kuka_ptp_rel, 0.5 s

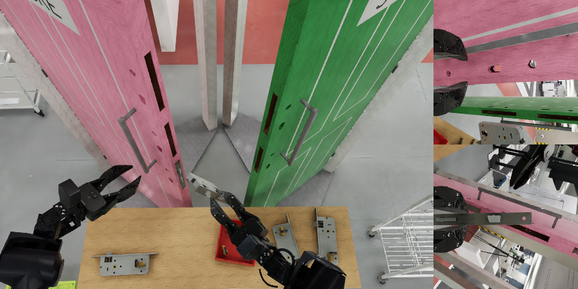R joints -7 -48 43 -136 -17 26 -16, 438 -7 244, 80 58 -17, 60 -71 37, 20. L joints 3 40 8 -117 26 31 -42, 512 219 247, 65 -68 -33, -74 -67 -8, 40. Camera 149 -3 1148, 44 -1 -90, -4 -100 0

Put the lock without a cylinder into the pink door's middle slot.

R: PTP_REL {A1 -8.80, A2 13.43, A3 -9.03, A4 4.93, A5 -21.48, A6 7.82, A7 4.31}
R: GRIP(0.0)
L: PTP_REL {A1 -8.70, A2 -7.28, A3 -3.09, A4 7.08, A5 0.48, A6 -1.24, A7 3.75}
L: GRIP(35.8)
